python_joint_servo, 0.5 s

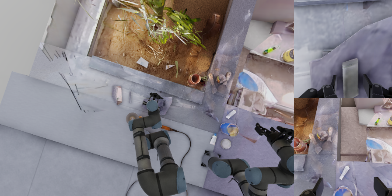R joints -71 -53 -111 -77 81 15, 379 -360 425, 50 1 -87, 2 -100 0, 87. L joints -59 -71 -148 -52 90 34, 296 327 55, 0 1 -100, -7 -100 -1, 50. Camera 282 353 1422, 5 2 -100, 30 -95 0
right.servo_j([-1.243, -0.931, -1.941, -1.339, 1.420, 0.262])
right.gripper.move(0.087)
left.servo_j([-1.031, -1.232, -2.581, -0.900, 1.576, 0.600])
left.gripper.move(0.050)

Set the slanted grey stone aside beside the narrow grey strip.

right.gripper.move(0.088)
left.servo_j([-1.032, -1.236, -2.584, -0.892, 1.576, 0.591])
left.gripper.move(0.000)
